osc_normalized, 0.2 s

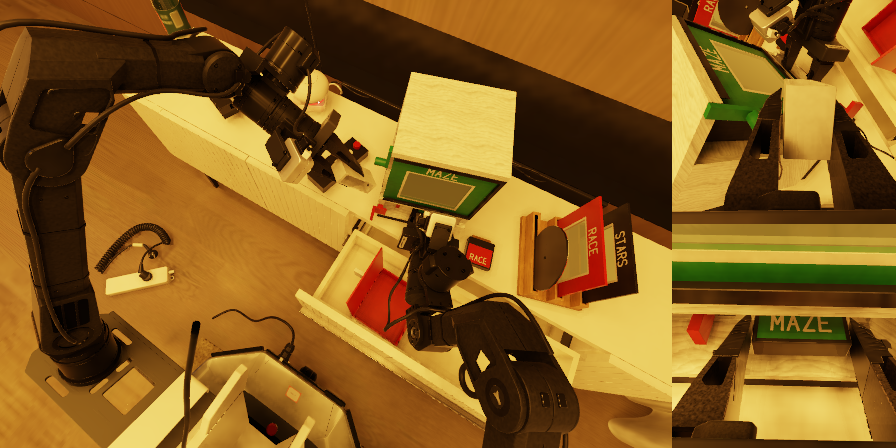R 509 -54 328, 92 30 -25, 31 -95 0, 56. L 412 88 497, 8 -87 -49, -61 35 -71, 22. Camera 183 -33 919, 32 21 -92, 54 -84 0

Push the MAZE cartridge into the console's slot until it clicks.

[0.028, 0.008, 0.005, 0.000, 0.000, 0.000, 0.72, 0.000, 0.000, 0.000, 0.000, 0.000, 0.000, 1.00]
